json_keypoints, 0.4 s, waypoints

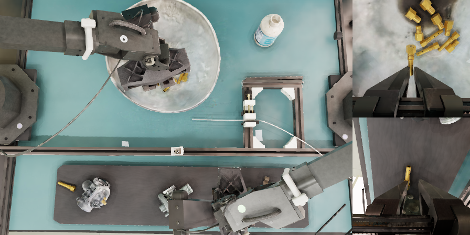R -222 -112 49, 2 -12 -99, 100 5 2, 13. L 52 64 75, -1 0 -100, 31 -95 0, 5. Camera -164 11 793, 18 1 -98, 2 -100 0
{"right": {"points": [-224.8, -97.7, 168.3, -238.9, -112.4, 48.8, -205.4, -110.7, 49.4]}, "left": {"points": [52.7, 64.2, 194.7, 55.9, 51.8, 74.7, 48.1, 75.4, 74.6]}}

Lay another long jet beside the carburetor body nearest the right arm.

{"right": {"points": [-153.5, -68.1, 240.2, -172.7, -77.9, 120.6, -134.8, -69.8, 120.2]}, "left": {"points": [-1.4, 122.0, 256.4, -3.4, 110.5, 136.6, -1.5, 130.4, 136.3]}}
